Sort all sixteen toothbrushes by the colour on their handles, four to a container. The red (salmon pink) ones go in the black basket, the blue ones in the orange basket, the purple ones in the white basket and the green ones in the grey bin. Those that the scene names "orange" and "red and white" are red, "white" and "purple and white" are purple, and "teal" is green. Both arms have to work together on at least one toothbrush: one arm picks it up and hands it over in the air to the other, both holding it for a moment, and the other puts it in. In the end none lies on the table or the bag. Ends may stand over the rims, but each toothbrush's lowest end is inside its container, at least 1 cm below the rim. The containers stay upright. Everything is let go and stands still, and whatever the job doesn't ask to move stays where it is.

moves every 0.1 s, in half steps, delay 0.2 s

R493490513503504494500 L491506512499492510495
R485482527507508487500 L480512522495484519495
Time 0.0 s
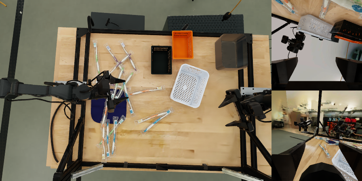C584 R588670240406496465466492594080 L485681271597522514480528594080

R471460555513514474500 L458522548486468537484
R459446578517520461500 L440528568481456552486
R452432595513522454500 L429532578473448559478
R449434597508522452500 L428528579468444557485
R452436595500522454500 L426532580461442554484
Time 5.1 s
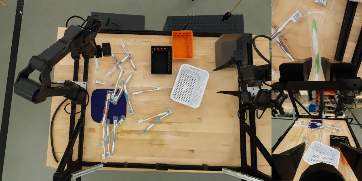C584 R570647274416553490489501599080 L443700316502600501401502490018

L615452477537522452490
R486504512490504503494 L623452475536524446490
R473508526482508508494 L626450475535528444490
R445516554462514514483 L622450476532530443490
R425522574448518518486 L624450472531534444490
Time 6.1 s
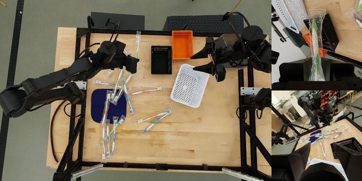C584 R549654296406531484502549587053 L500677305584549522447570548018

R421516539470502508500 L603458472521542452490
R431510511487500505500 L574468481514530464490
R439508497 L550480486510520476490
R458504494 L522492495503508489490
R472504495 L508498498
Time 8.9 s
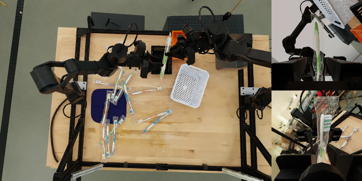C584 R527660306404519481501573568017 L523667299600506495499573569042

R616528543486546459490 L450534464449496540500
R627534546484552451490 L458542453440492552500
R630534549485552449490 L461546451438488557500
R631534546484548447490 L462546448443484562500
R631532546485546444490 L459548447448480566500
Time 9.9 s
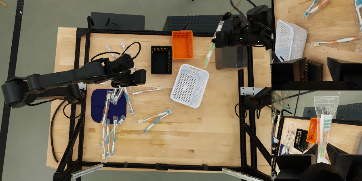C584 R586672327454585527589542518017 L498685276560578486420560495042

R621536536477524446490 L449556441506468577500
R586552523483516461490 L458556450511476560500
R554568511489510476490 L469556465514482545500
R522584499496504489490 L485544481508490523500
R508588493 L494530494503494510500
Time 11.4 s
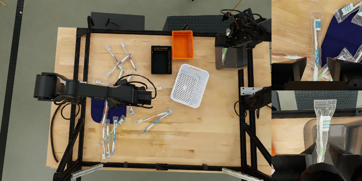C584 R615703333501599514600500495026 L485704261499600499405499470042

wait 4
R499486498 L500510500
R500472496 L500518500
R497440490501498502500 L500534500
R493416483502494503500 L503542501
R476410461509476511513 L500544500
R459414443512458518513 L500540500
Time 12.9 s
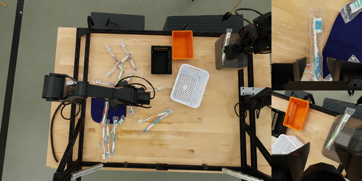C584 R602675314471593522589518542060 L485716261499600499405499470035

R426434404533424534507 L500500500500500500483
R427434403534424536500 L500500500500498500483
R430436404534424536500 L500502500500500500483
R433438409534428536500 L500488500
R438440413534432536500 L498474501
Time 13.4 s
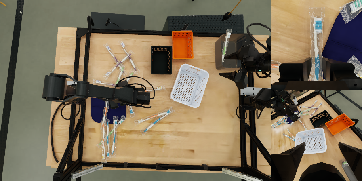C584 R583658291432572511535519592079 L485716261499600499405499470018

R455458436525452528500 L502450499
R469472458517468518500 L498434501
R487488480507486508500 L500440500
R496494493504496503500 L500458500
L500480500
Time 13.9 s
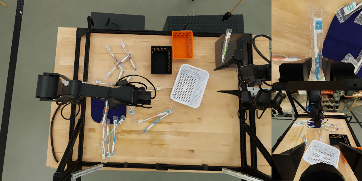C584 R571647275416554491490501599079 L485706261499600499405499470018

L500494500
hold
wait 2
R493502504490506503500 L508486502499500494490
R488504507479512507500 L516474505498500488490
R473506513458522514488 L546446513496504463490
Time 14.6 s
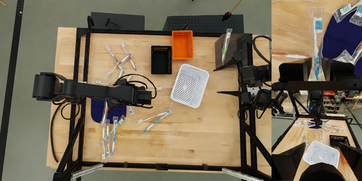C584 R570647274416553491490501599079 L485702261500600499405499470018

R463508516442530519488 L570426518494508444490
R456510520428532522483 L593412526497510424490
R454512521421530523489 L601410526499510416490
R453512522420524524488 L604408527504510413490
R452512520417522524494 L602406528509512413490
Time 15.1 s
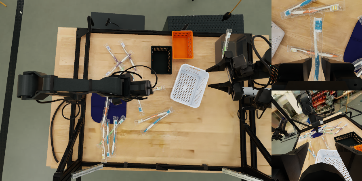C584 R562649278407536491509544589062 L500687265541591494411538474018

R453512522417514524500 L598406528514512414490
R454512521417510524500 L596406529518510414490
R454514521419504523500 L590410525521506419490
R451512516422500521500 L583416525523504426490
R448508513443498516500 L559440520518502446490
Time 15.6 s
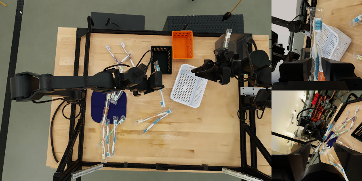C584 R550652284401510490506593537053 L527665272592539494460591487018

R444504506462496510500 L538462511512500464490
R444498502482498505500 L519478505505500481490
R445496496494500501500 L506492499502500495490
R459496496
R472500499
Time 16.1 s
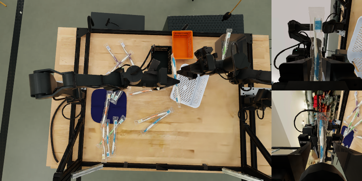C584 R537653286401496489496600499053 L538655275600505495495600498018

R488500500500500500460
R496500500500500500460
R500502500500500500460
R501500502500500500479
R500500500500500500483
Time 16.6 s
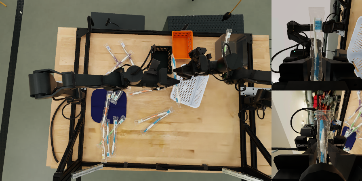C584 R532653286401496489496600499020 L538655275600506495494600498018

R500500500500500500483
R500500500500502500483
hold
hold
hold
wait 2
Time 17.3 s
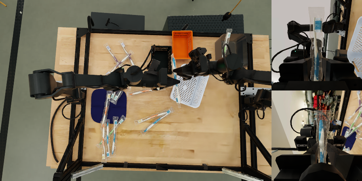C584 R532653286401496489496600500018 L538654275600506495494600499018

hold
hold
L500500500500500500525
L501502502500500500525
L500502500500500500521
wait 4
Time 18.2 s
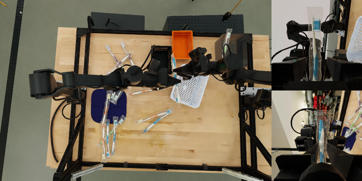C584 R532653286401496490496600500018 L538655275600506495494600498042

R507500501 L488500500
R514500504 L476498502
R528510521502508492490 L447508504502498508500
R539518540504516482490 L425518505504498516500
R544536574507532464490 L410544511510494538500
R546544598510544453490 L408564515513490557500
R545548613515546441490 L404580517516492569500
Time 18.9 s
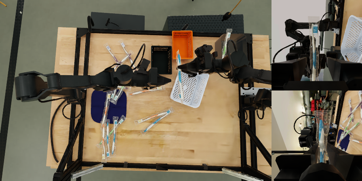C584 R538655292400505498505600501018 L527656276599513496487599501042

R547550616514544435490 L403590520515494576500
R547552618515538428490 L402588521514500579500
R550554619515534425490 L400590517514504582500
R552554618512526420490 L398588518511508581496
R553554615509522417490 L398590518506512581500
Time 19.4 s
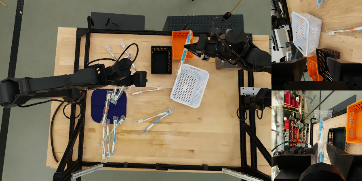C584 R550668319422553534557582502018 L501676280572569504431571511042

R551550611506514416490 L399588520501516580500
R550548610503510416490 L400586517497518577500
R543552593499504425490 L420578513496516559500
R537556575497502437490 L443570509495512544500
R523570537496500461490 L471552505498506524500
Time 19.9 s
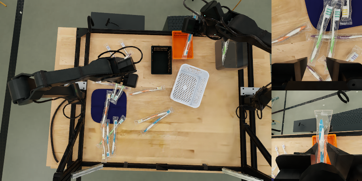C584 R563681347479587545597525497018 L476697285514599501404513525039

R510574510498500480490 L489532504500502509500
R503568496498498492490 L498514501
R501558497 L500506500
R500536500
R500522500
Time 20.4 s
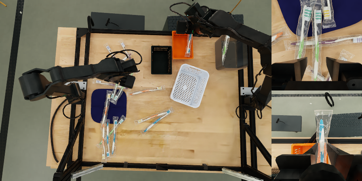C584 R567697353501590543600500497018 L470706286499600499404500529039

R499510498500500500514
R499504498500500500509
R502502499500502500507
hold
hold
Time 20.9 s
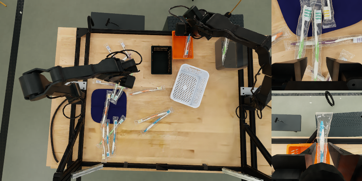C584 R567701353501590543600500497027 L470706286499600499404499529039

hold
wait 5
R500486496 L500510500
R500474491 L502522499
R500448475501492502504 L501536502
R501430456500482504500 L502546499
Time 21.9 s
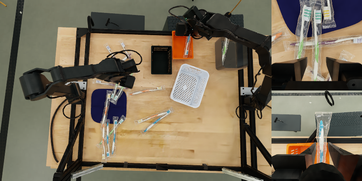C584 R567700353502590543600500497027 L470708286499600499404499529039

R503424427499462510518 L501536502
R505430406497446515515 L500524500
R505434390499432519526 L500510500500502500462
R505436382503428521518 L497504499498502501462
R505434382508426523524 L503500501500502500475
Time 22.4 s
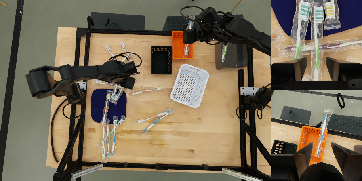C584 R567683336482590540596508525048 L470716286499600499404499529032

R504434381514424524515 L503498501500500500484
R505434382519424526513 L500498500500500500484
R507436381522424527505 L500500500499500498484
R507432381526424529500 L500488500
R509432381528426530500 L500474500
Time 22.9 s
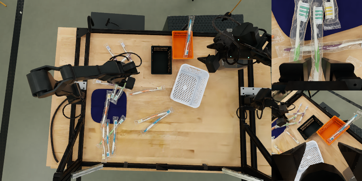C584 R569666307442578522558520579078 L470716286499600499405499530018

R509434385531430531500 L503448501
R508440392531436531500 L500432500
R505456424523454524500 L500442500
R504470450516470516500 L500460500
R502486476507486508500 L500480500
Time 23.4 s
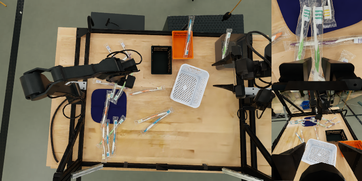C584 R570650279418557496499506600079 L470706286499600498404499529018

R501496490501494502500 L502492499
hold
hold
hold
hold
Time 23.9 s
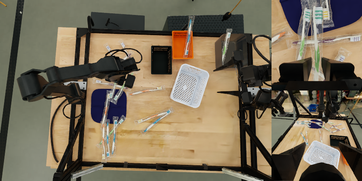C584 R571647274416553490489501599079 L470702286499600499404500530018

L505490502498496497490
L514480504496492493490
R487504505514504504500 L540462510487480477490
R474506510525506509500 L562448513479468462490
R444518518549516518484 L585440517467460450490
R421524526566524525484 L599438521462456444490
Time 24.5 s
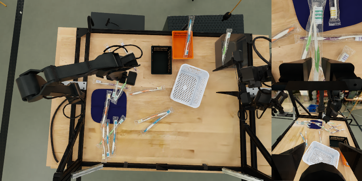C584 R569647274415552493490496599079 L476697287509599493403510520018

R405530530575534531480 L607434523456460442490
R399532533572540535489 L609434524453464441490
R394534536563550538493 L611432523452474442490
R391536538553556541500 L611430523450480443490
R405528539535546533500 L604432522454490450490
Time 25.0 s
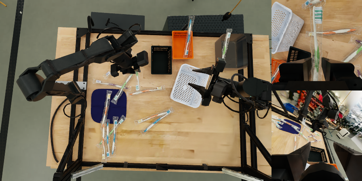C584 R547655281410522538519442579054 L501682293559576474420554474018

R417516540519534526500 L598436519459498454490
R433504540507518512500 L571454516471500468490
R448496538503506505500 L547470510481502478490
R465492528 L521484504491502489490
R477496520 L506498499
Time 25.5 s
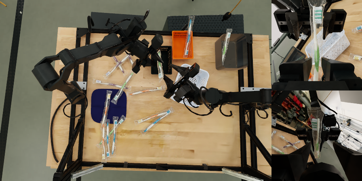C584 R525661291424491565553434553053 L525669298584538460446565447018

R489498509500500500460
R497500502500502500460
R501500502500502500460
R499502498500500500479
R501498502500500500483
